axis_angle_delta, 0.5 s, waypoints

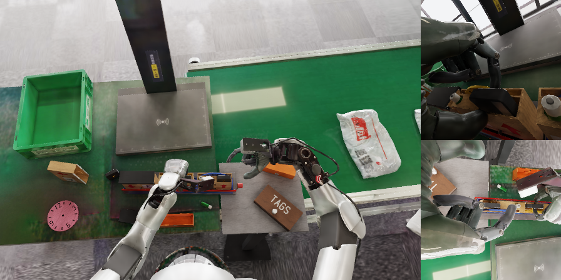R 429 -139 329, -69 58 -43, 71 64 -28, 72, tips 23 101 125, 22 184 122, 2 108 56, -15 114 66, -36 110 60. L 467 65 141, -1 1 -100, -98 22 2, 14, tips 21 -117 120, 23 -140 122, 2 -109 60, -15 -115 69, -37 -114 64. Camera 73 -34 1300, 43 -1 -90, -3 -100 -1

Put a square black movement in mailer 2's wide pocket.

right position: 0.0 0.0 0.0; rotation: -0.58 -0.80 -0.16 0.1; gripper: 7.6; index: 0.0 -0.1 0.0
left position: 0.0 -0.1 0.0; rotation: -0.97 0.23 -0.07 0.1; gripper: 3.7; thumb: 0.0 0.4 0.3; index: 0.0 -1.5 0.5
